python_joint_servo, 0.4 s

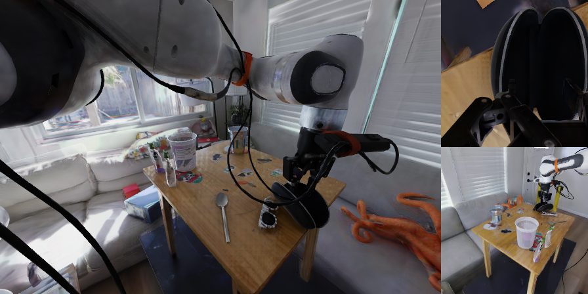R joints -22 27 -2 -78 1 100 -84, 616 -268 72, -8 4 -100, -87 48 9, 55. Camera 200 -388 357, 64 66 -38, 71 -70 -3
arm.servo_j([-0.384, 0.468, -0.034, -1.364, 0.013, 1.745, -1.471])
arm.gripper.move(0.055)

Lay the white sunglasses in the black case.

arm.servo_j([-0.401, 0.116, -0.072, -1.777, 0.120, 1.949, -1.190])
arm.gripper.move(0.060)
